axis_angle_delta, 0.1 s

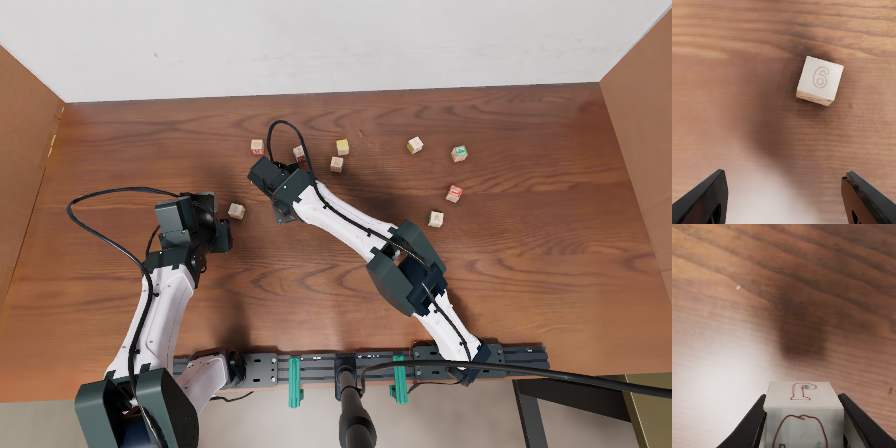R 373 103 61, 32 6 -95, 23 -97 1, 30. L 313 289 98, 55 2 -83, 2 -100 -1, 55. Camera 44 15 864, 33 -1 -94, -4 -100 -1

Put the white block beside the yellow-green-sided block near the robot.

right position: -2.3 -2.9 1.9; rotation: 0.02 -0.04 1.00 24.7; gripper: 1.9
left position: 5.1 -1.9 -1.1; rotation: 0.06 0.57 -0.82 18.1; gripper: 5.5
